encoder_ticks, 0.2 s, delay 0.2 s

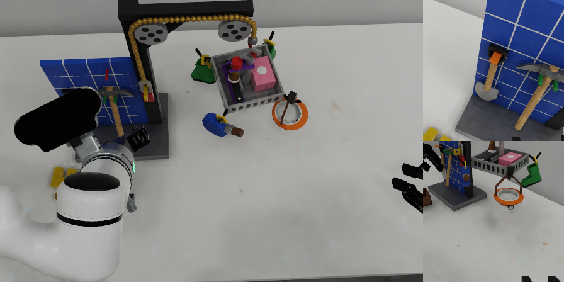R joints 18 55 11 88 45 33 -170, 307 -241 143, 56 59 -58, 73 -68 0, 21. L joints -50 -89 -22 -103 -17 75 58, 398 173 126, 58 5 -81, 35 -92 19, 43. Camera 102 53 794, 39 -2 -92, -6 -100 0
2252,2679,2173,3045,2556,2419,116,21,1479,1032,1797,876,1850,2903,2703,43

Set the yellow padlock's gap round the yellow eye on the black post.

2252,2679,2173,3045,2556,2419,116,21,1477,1031,1655,1018,1612,2904,2694,45
